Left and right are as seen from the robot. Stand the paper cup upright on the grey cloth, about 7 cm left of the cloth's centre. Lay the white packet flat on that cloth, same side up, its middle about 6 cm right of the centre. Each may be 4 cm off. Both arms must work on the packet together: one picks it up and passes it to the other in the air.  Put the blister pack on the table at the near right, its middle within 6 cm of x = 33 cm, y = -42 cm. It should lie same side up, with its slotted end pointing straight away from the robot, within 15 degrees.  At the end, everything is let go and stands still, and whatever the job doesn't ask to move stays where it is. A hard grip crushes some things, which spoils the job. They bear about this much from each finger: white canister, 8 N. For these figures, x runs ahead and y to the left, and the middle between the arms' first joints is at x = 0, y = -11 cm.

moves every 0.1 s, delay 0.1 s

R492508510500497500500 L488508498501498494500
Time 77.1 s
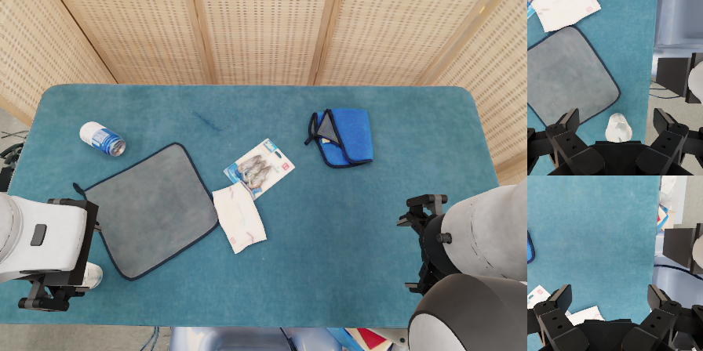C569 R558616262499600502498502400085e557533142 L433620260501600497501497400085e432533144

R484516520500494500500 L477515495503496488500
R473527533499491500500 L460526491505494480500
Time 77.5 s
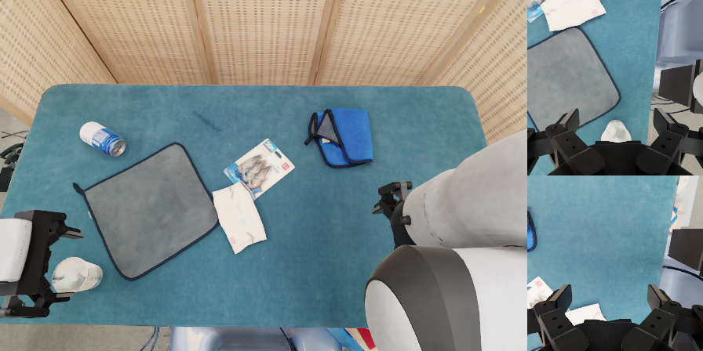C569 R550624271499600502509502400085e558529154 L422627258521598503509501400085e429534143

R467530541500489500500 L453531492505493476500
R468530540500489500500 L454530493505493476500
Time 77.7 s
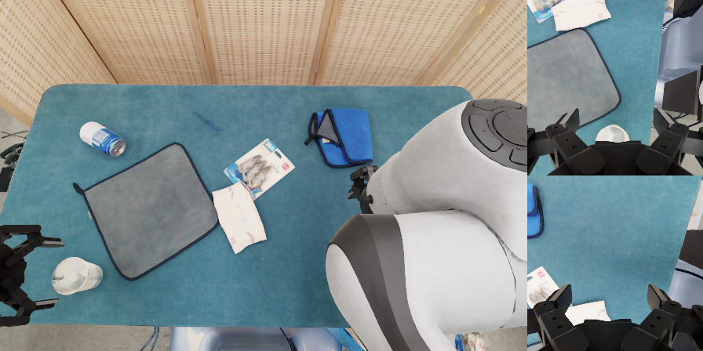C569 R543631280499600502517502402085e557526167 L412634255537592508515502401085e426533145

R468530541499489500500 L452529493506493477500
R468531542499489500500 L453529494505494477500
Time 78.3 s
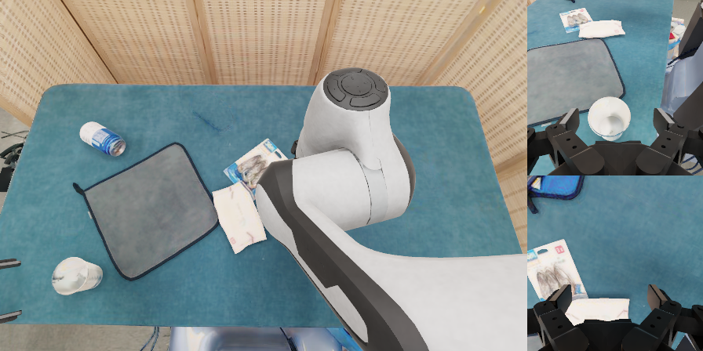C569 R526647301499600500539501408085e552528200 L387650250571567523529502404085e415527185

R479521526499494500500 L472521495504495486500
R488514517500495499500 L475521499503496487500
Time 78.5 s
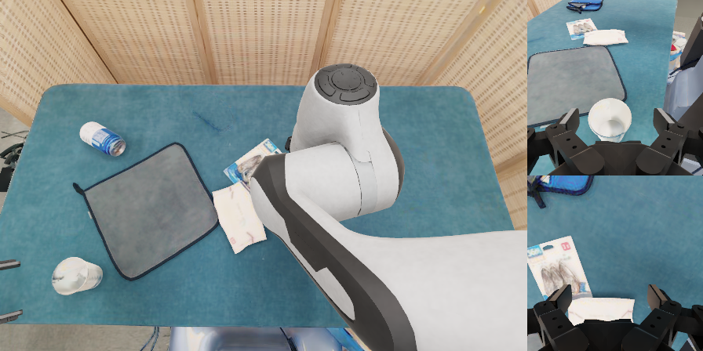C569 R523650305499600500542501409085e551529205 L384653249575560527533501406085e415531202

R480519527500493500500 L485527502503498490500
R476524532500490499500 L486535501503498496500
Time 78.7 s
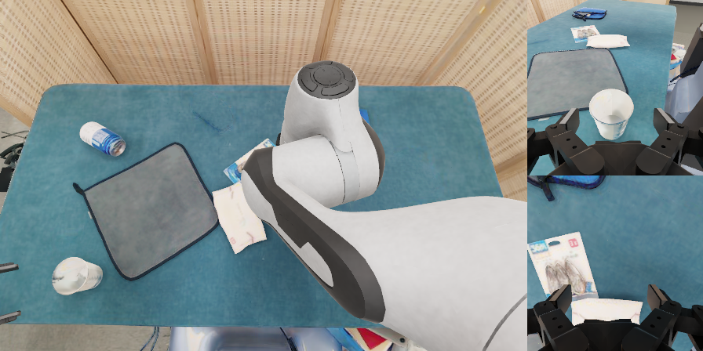C569 R519654309499600500546501411085e550532211 L380659249580553529535499406085e412540221

R465533543500489500500 L496541501
R465536544499489499500 L504545505
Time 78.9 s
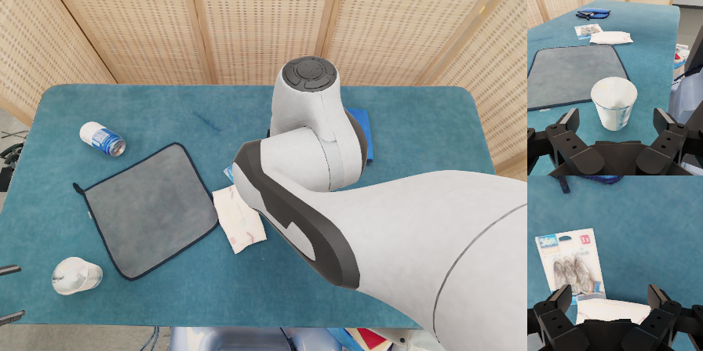C569 R513659316499600500553501415085e548536219 L377666249580550531536500407085e407546227

R473533538499489500500 L505526505
R476534534499490499500 L500507503
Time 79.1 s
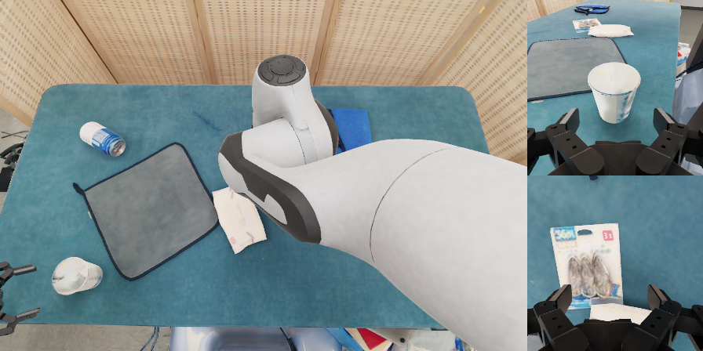C569 R506667324500600500560500420085e545544229 L379675249581550531536500407085e404551232

R485541521500494500500 L496495500
R492544511 L499497499
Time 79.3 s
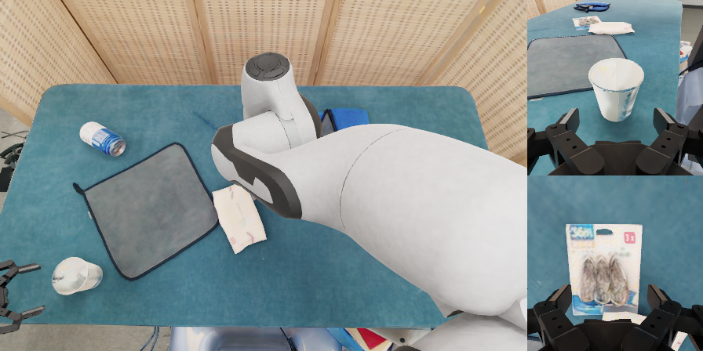C569 R502674330500600499565500424085e542551236 L378675250581550531536500407085e403552233

R500524503
R501506502
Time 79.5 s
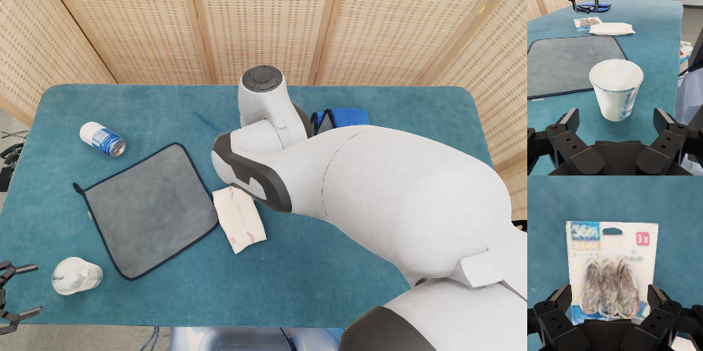C569 R501683331499600499566500424085e541555240 L378675250581550532536500407085e403552232

R499494501
R499498499
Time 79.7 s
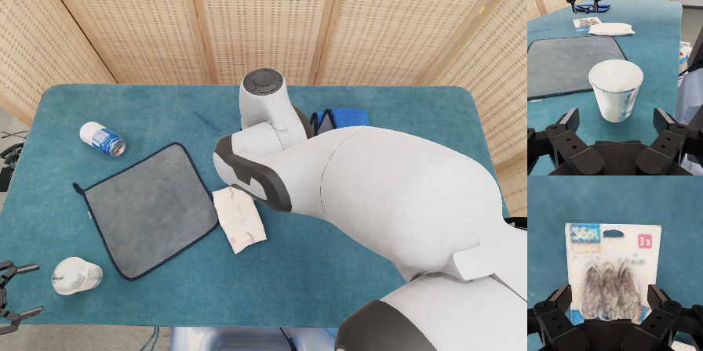C569 R501683332499600500566500424085e541556241 L379675250581550531536500407085e403552232

R500502499
hold
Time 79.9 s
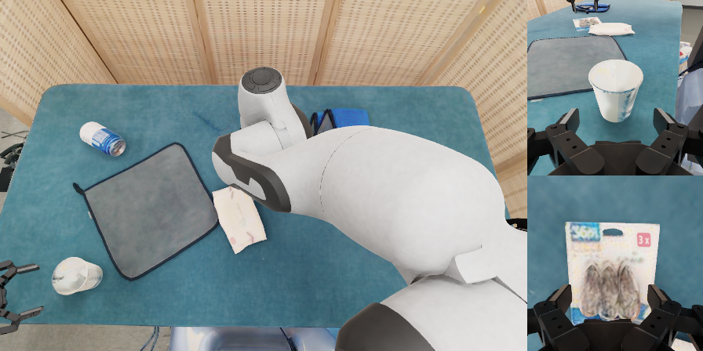C569 R501683331500600500566500424085e541556241 L379675250581550531536500407085e403552232

hold
hold
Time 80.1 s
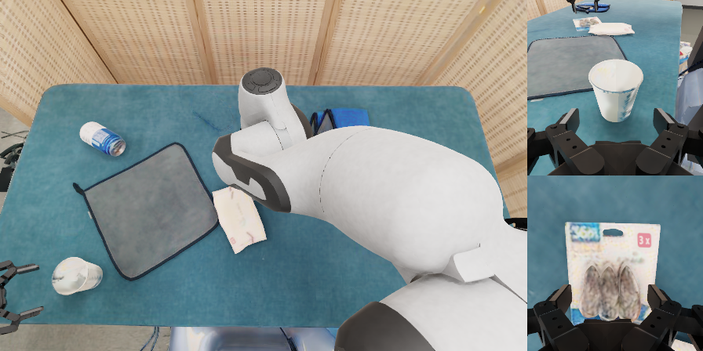C569 R501683332499600500565500424085e541556241 L379675250581550531536500407085e403552232

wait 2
R499506500 L505505502
R499512500500501500500 L511510504
R498517500 L520516508
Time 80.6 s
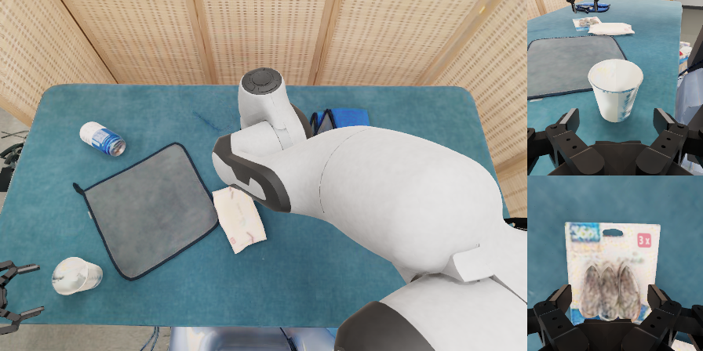C569 R501684331500600500565500424085e541557241 L380676250581550531536500407085e404552233

R499518501 L524518510
R499515502 L524517510
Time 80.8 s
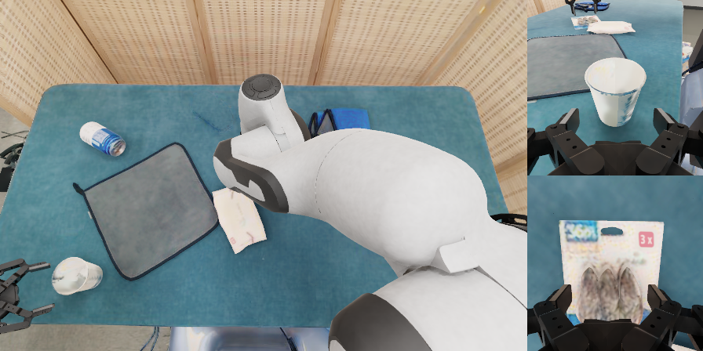C569 R500688331500600499565500424085e540558242 L384679252581550531536500407085e405553234

R500514502 L522515509
R499509502 L519512508
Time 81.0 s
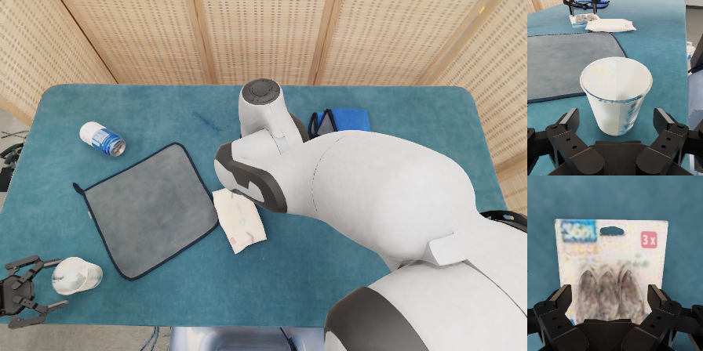C569 R500690331500600499565500424085e540560243 L389682254581550531536500407085e406553235

R499503501 L517511507
L510506504
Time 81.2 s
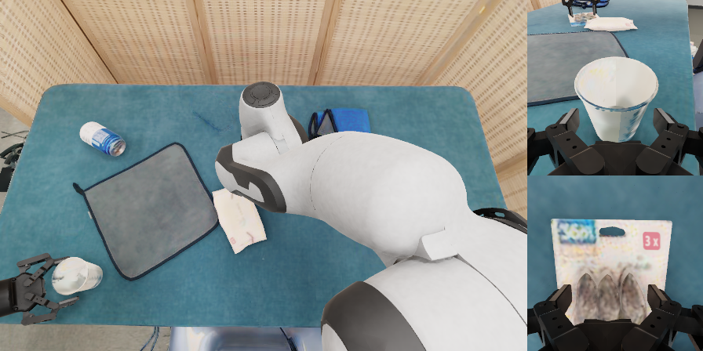C569 R500692331500600500565500424085e540561244 L392685255581550531536500407085e407553236

L503503502
R501501500500501499462 L499500501500500500483
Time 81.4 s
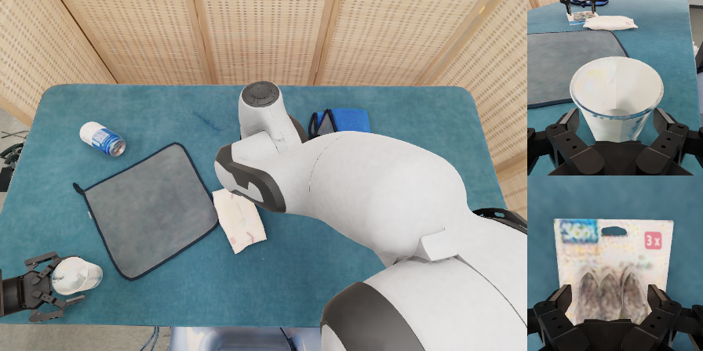C569 R500692331500600500565500424085e540561244 L394686256581550531536500407085e408554237

R501501500500501499462 L499499501500500500483
R500501500500500500466 L501500500500500500486
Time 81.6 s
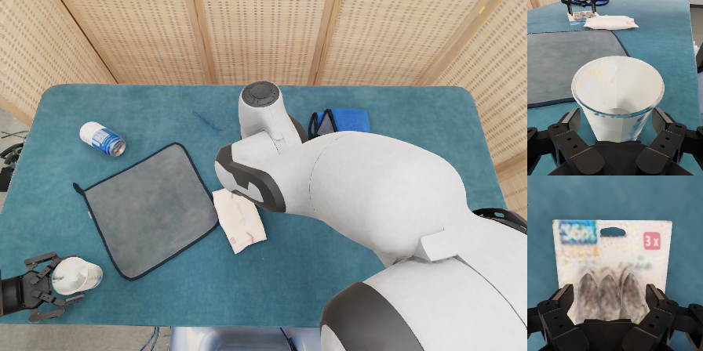C569 R500692331500600500564500423077e539561244 L394686256581550531536500407077e408554236

R499500500500500500474 L501500500500500500495
R500502500500500501479
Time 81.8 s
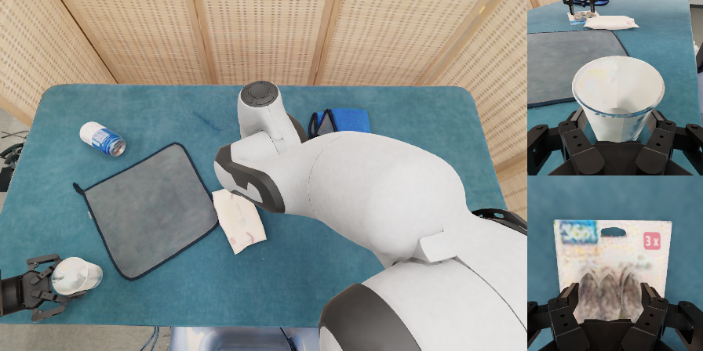C569 R500692331500600500564500424068e539561244 L394686256581550531536500407068e408554236

R500502500500500500479
R500502500500500500479
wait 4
R500495500505500495490 L500494500
R500488500509500489490 L500489500
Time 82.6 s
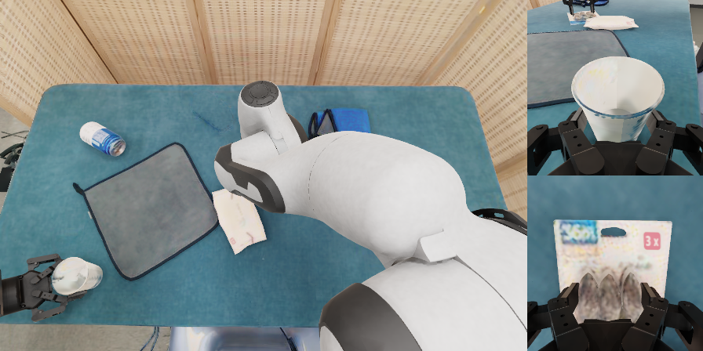C569 R500692332501600501565500424068e538560243 L394685256581550531536500407068e408553236

R506482505510500487490 L500481499
R514480511507501490490 L500478498
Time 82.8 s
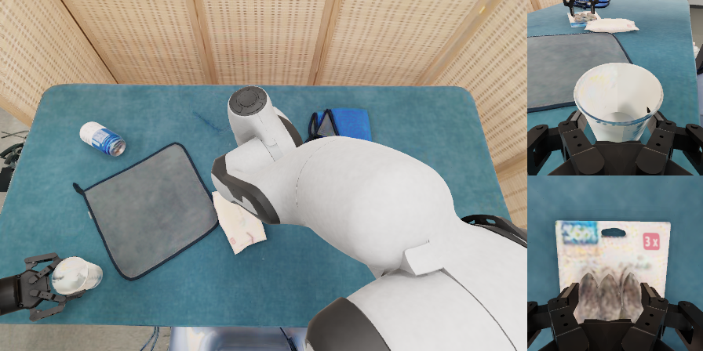C569 R500689332509599508565500424068e535559241 L394683256581550531536500407068e409551234

R519474514503501497490 L501472498
R514468508499500501490 L500467499
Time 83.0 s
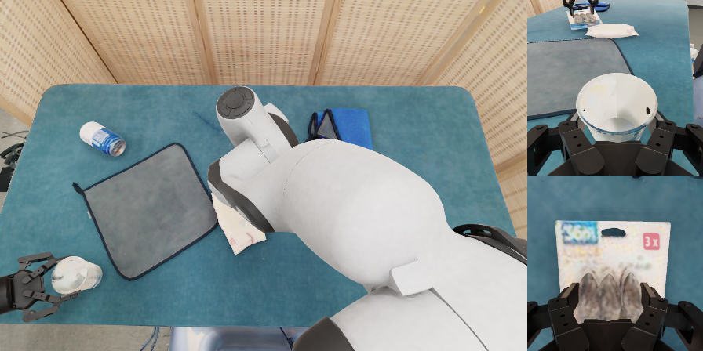C569 R503685335514598512564500424068e534557239 L394678256581550531536500407068e410547231

R501475500 L500478499
R498490498 L500493498
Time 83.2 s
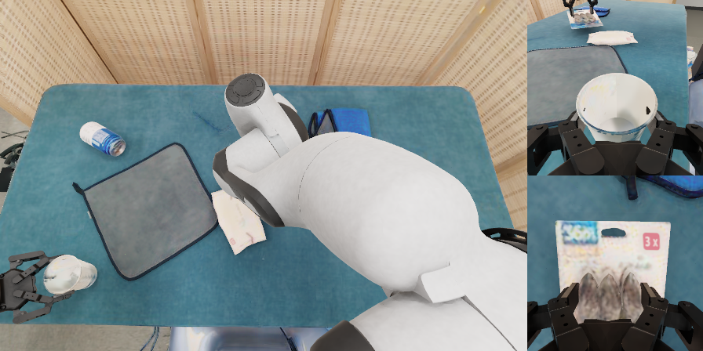C569 R505679336513598511565500424068e536555238 L394671256581550531536500407068e411543226

R499504499 L501505497
L501503499
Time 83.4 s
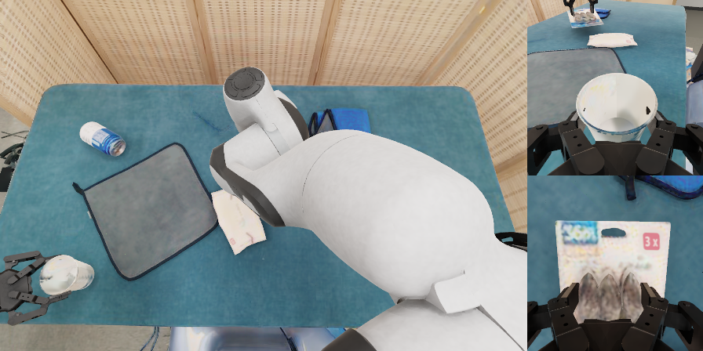C569 R505679335513599510565499424068e536554237 L394671256581550531536500407068e412542224

R501495501
R500497500
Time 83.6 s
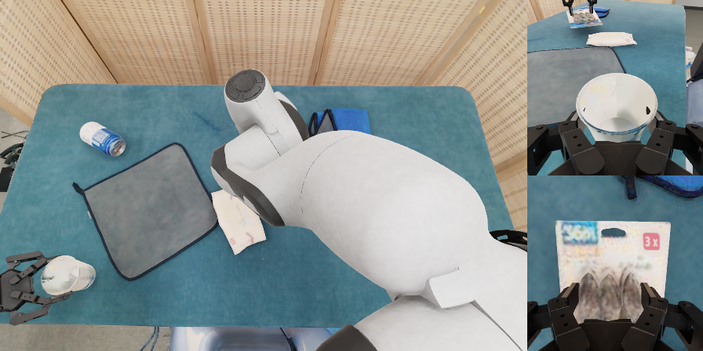C569 R505679336513599511565500424068e536554237 L394671256581550531536500407068e412542225

hold
hold
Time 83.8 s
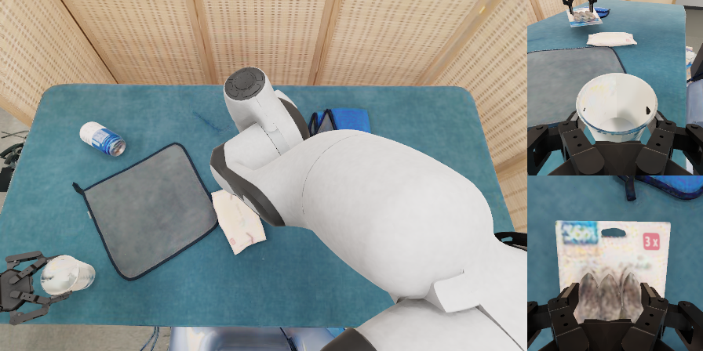C569 R505678336513599510565499424068e536554237 L394671256581550531536500407068e412542225

hold
hold
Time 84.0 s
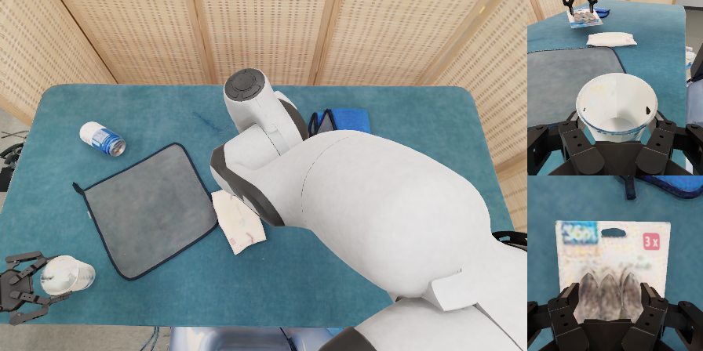C569 R505678336513599510565499424068e536554237 L394671256581550531536500407068e412542225

hold
R510499488499496501490 L504499512
R521499477498492502490 L507498523
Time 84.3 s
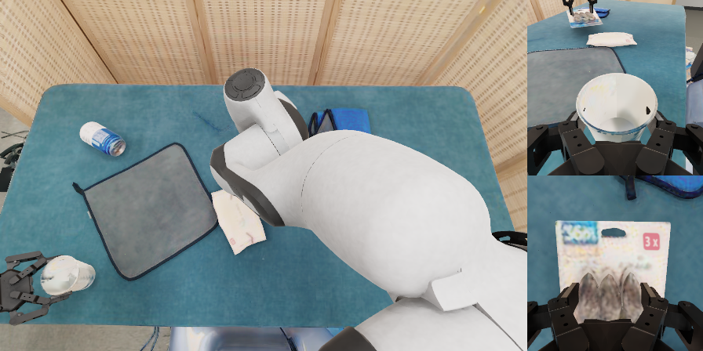C569 R505678335513599510565499424068e537553237 L394671256581550531536500407068e412542225

R535497461496488504490 L512497540
R540497455495485505490 L513498546
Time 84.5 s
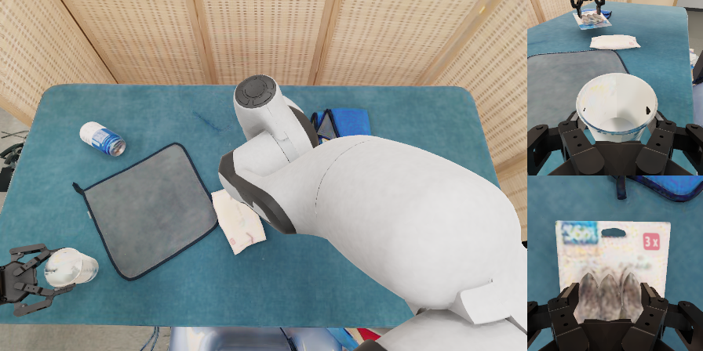C569 R511678330511599509571498429068e540549234 L396670262581550531536500407068e413542225

R541497452495484505490 L514500549
R540498452495484505490 L514502548
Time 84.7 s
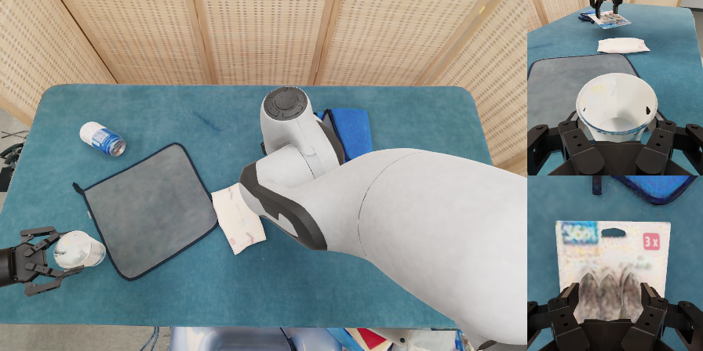C569 R520678320508600506578498438068e546544230 L399669272581550531535500406068e415542227

R539498452495484505490 L513505547
R540497453495484505490 L513505547
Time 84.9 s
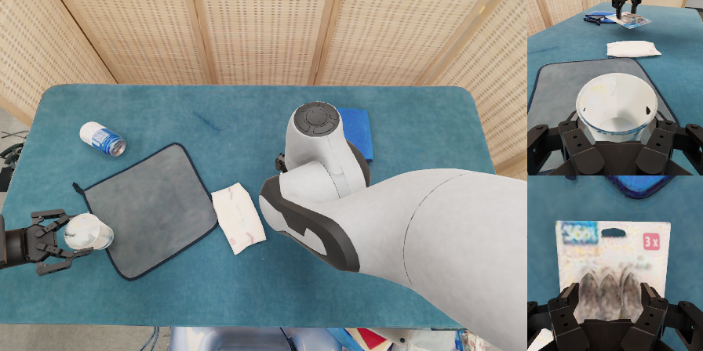C569 R528678311504600503585498448068e551539224 L402670281581550531535500407068e417544229

R540499454497484503490 L513505548
R540500454499484502490 L513506548
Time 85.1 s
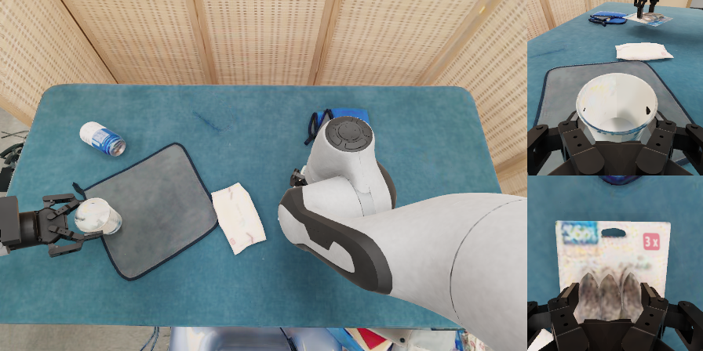C569 R537677301501600500591499459068e555535219 L405670291581550531535500406068e419546232

R539502453500484501490 L509515533
R540503453500484501490 L504524518
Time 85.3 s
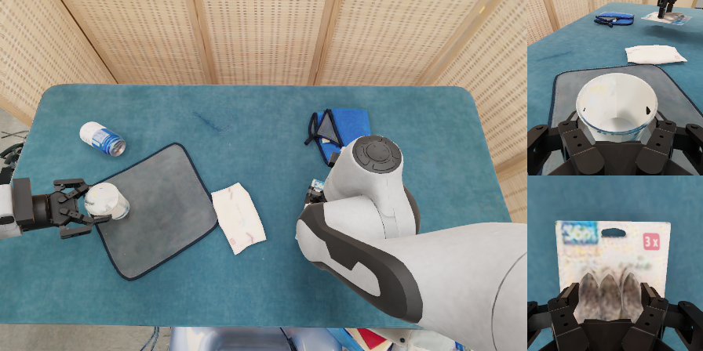C569 R545678292501600499595499470068e557532213 L408672300581550530535500406068e420548235

R541502454501484501490 L499524504
R540503454501484501490 L498517503
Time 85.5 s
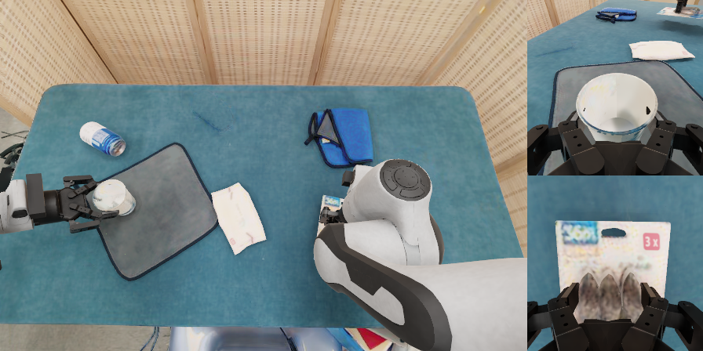C569 R554678282501600499598499482068e558530207 L409677302581550530535499407068e420552239

R538507457500485500490 L499512503
R535511462500487500490 L500514503
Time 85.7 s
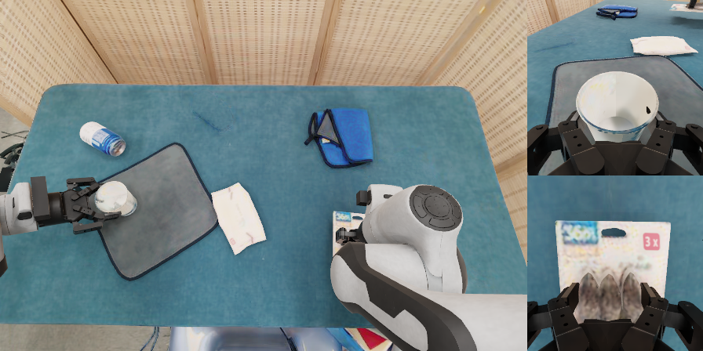C569 R562679273500600499600500494068e559528202 L409680302581550530536499407068e419554240

R519521480501493500490 L500511502
R507528493 L499505502
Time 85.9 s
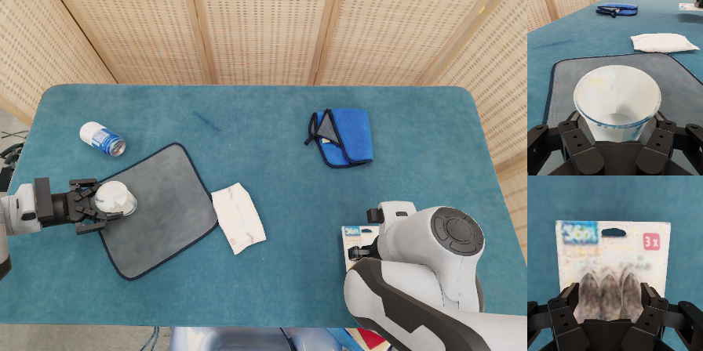C569 R569682266500600499600500502068e561528201 L409683302581550530536499407068e419556242

R497528502 L499499502
R500521502
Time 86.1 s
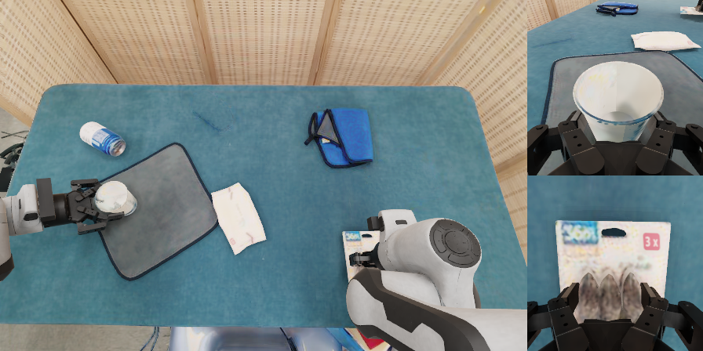C569 R569688265500600500600500503068e563530206 L409683302581550530536499407068e418556242

R503507501
R500501500
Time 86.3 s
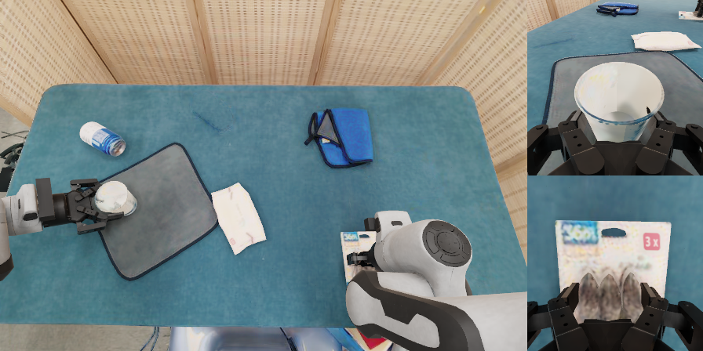C569 R569691265500600500600500502068e564532211 L409683303581550531536500407068e418556242

hold
hold
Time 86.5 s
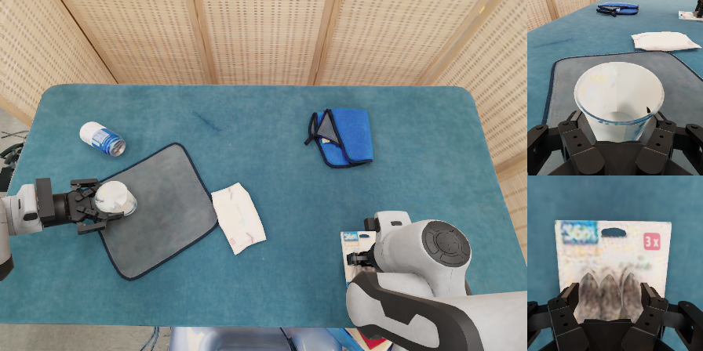C569 R569691265500600500600500503068e564532212 L409683303581550531536500407068e418556242

hold
hold
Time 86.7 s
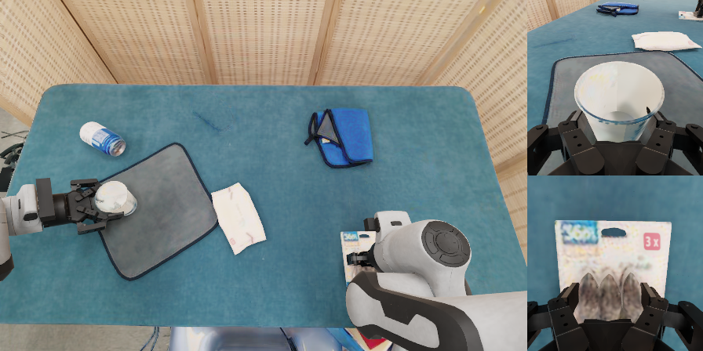C569 R569691265500600500600500502068e564532212 L409683303581550531536500407068e418556242

R500500500499500500518 L500500500500500500517
R500500500499500500518 L500500500500500500517
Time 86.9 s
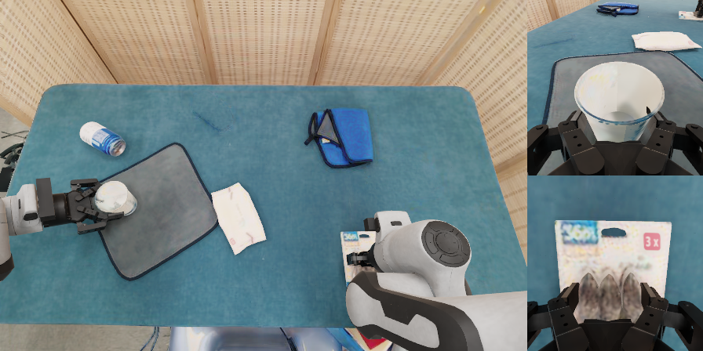C569 R569691265500600500600500502068e564532212 L409683303581550531536500407069e418556242

R500500500500500500518 L500500500500500500515
R500500500500500500510 L500500500500500500506
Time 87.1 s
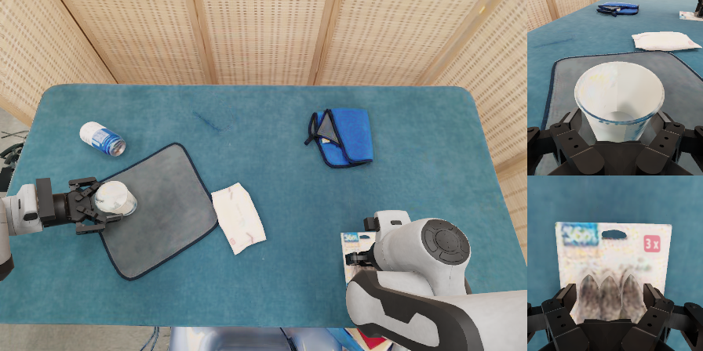C569 R569691265500600499600500503080e564532212 L409683303581550531536500407082e418556242

hold
hold
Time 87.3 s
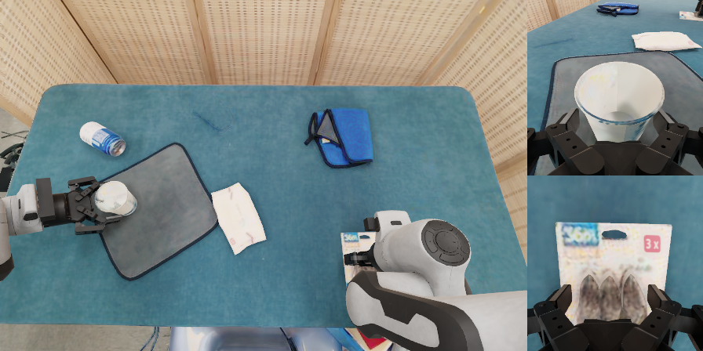C569 R569691265500600500600500503085e564532212 L409683303581550531536500407085e418556242

hold
hold
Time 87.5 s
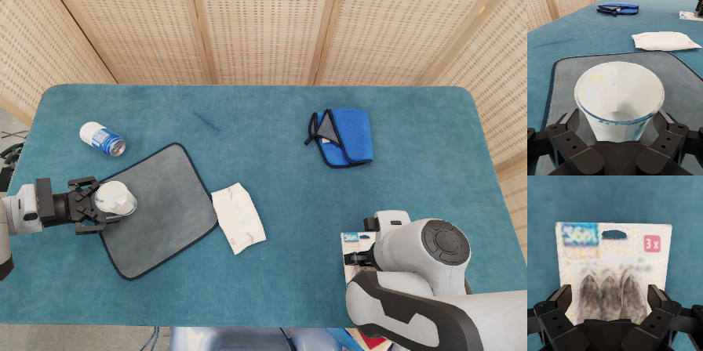C569 R569691265500600499600500502085e564532211 L409683303581550531536500407085e418556242

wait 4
R500489500 L491494497
R500478500 L483489493
R498462501500500500495 L471481488
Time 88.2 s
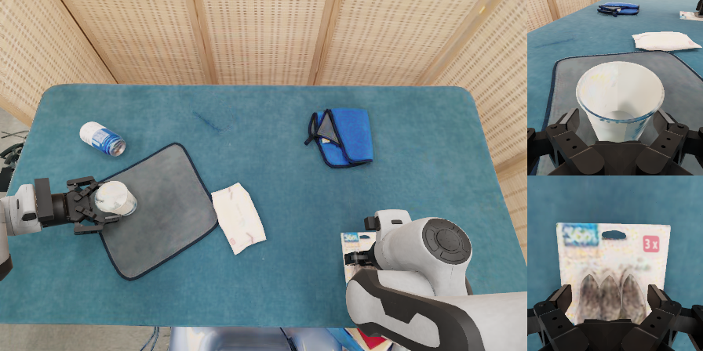C569 R569689265500600499600500502085e563531208 L407682302581550531536500407085e417556241

R496457501500500501495 L467477486
R480461513500500512493 L473466489495494502500
